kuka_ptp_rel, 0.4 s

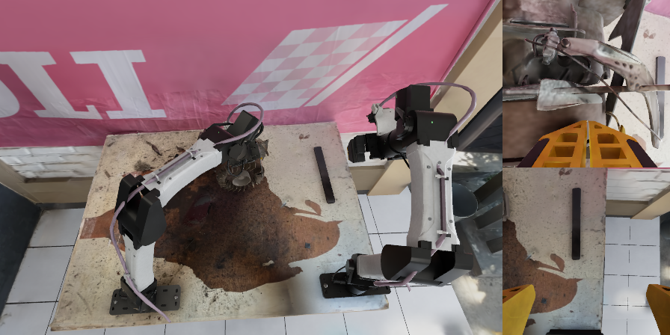R joints -12 76 97 -84 -5 -12, 270 -351 320, 46 -1 -89, 2 -100 1, 94. L joints -44 114 105 -49 -10 -50, 383 -20 191, 49 -23 -84, 7 -95 30, 0. Camera -162 -6 917, 56 -2 -83, -7 -100 -2

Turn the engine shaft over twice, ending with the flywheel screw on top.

L: PTP_REL {A1 0.83, A2 4.25, A3 19.56, A4 -16.57, A5 -0.63, A6 0.89}
